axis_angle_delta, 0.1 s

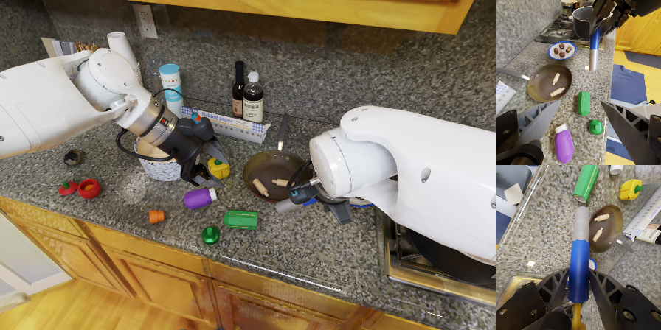R 493 -91 184, 50 0 -87, 77 46 44, 27. L 497 135 191, 12 -64 -76, -99 -17 -1, 69. Camera 87 -15 668, 68 15 -72, 21 -98 0

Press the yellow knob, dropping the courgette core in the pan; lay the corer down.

right position: -1.4 -1.0 -0.1; rotation: 0.66 0.66 -0.36 9.9; gripper: 0.0
left position: -0.4 0.5 -3.8; rotation: 0.00 0.67 -0.74 0.7; gripper: 7.0
